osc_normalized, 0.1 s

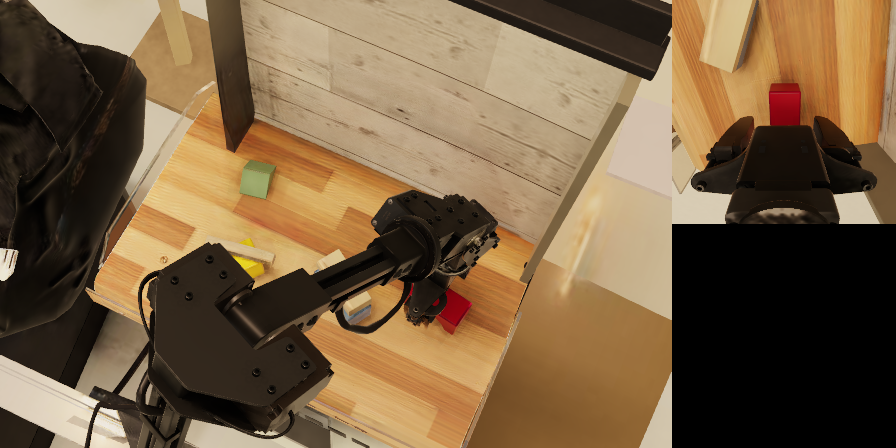R 302 -131 55, 0 0 -100, 98 -20 1, 50. Camera 9 -160 886, 35 16 -92, 42 -91 0

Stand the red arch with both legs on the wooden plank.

[0.000, 0.001, -0.013, 0.000, 0.000, 0.000, -1.00]
